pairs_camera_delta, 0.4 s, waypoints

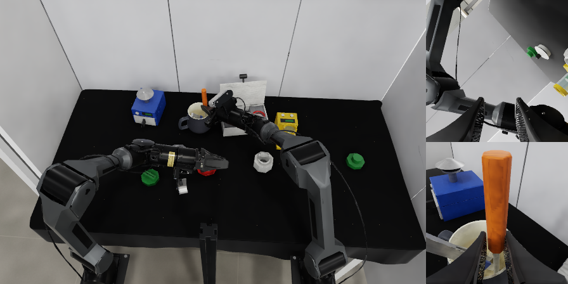R -23 -126 1126, -71 -34 61, 65 -64 41, 16. L 25 60 905, 98 14 14, -11 -16 98, 30. Camera 961, 0 -58 -81

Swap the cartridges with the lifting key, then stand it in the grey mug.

R: position x=+1 y=+4 z=+5 rotation rx=+0.4 ry=-1.0 rz=-0.1 grip=-15 | L: position x=+0 y=+0 z=+0 rotation rx=-0.1 ry=+0.0 rz=-0.1 grip=+1
